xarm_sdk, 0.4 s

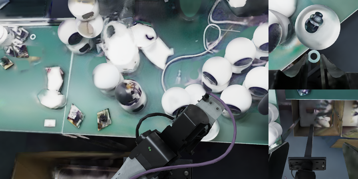R 279 -391 311, 49 -1 -87, -2 -100 0, 87. L 108 234 117, 39 -37 -84, -67 -75 2, 19. Camera -2 215 1060, 23 19 -95, 4 -98 -18
right.set_servo_cartesian([278.9, -390.8, 310.9, -179.8, -29.0, -1.3])
right.set_gripper_position(849)
left.set_servo_cartesian([107.9, 234.4, 116.9, 178.7, -32.4, -41.0])
left.set_gripper_position(185)

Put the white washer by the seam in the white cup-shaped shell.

right.set_servo_cartesian([278.7, -390.8, 310.9, -179.7, -29.0, -1.3])
right.set_gripper_position(850)
left.set_servo_cartesian([122.9, 213.0, 117.4, 179.0, -30.0, -38.1])
left.set_gripper_position(0)
